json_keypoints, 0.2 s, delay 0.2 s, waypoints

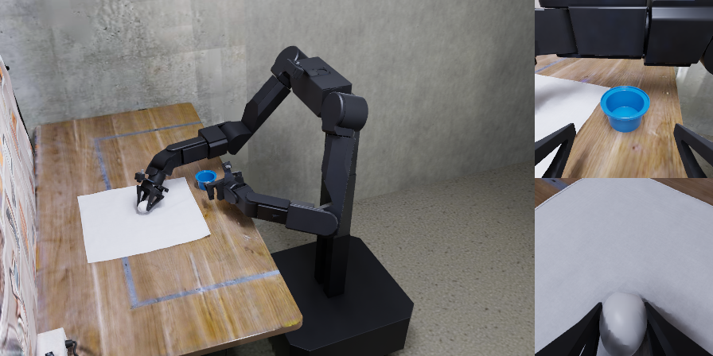R 767 -45 28, 58 44 -68, 59 -80 -1, 41. L 491 -38 74, 24 -95 -17, -97 -24 -1, 99. Base. Camera 947 1602 1243, -31 -77 -56, -93 37 0
{"right": {"points": [697.4, -97.7, 110.5, 749.3, -20.5, 28.8, 785.4, -69.4, 28.1]}, "left": {"points": [462.5, 76.8, 94.9, 433.8, -52.2, 73.5, 548.9, -23.3, 74.2]}, "base": [0.0, 0.0, 0.000]}

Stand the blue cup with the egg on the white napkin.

{"right": {"points": [687.4, -100.8, 130.3, 743.1, -26.0, 50.6, 773.5, -66.6, 49.9]}, "left": {"points": [470.3, 60.6, 84.8, 440.3, -68.1, 62.5, 556.5, -39.9, 63.4]}}
